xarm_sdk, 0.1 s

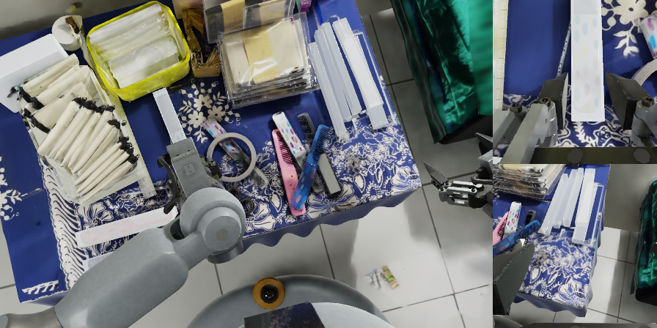R 290 -333 190, 76 23 -61, 27 -96 -2, 98. L 409 88 17, 52 8 -85, 16 -99 0, 37. Camera 157 37 1153, 19 -5 -98, -24 -97 0
right.set_servo_cartesian([289.6, -332.9, 189.8, -177.8, -52.4, 13.9])
right.set_gripper_position(850)
left.set_servo_cartesian([408.8, 88.3, 16.7, 179.9, -32.0, 9.2])
left.set_gripper_position(316)

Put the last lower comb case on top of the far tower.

left.set_servo_cartesian([409.2, 89.3, 15.6, 179.8, -32.0, 9.1])
left.set_gripper_position(0)
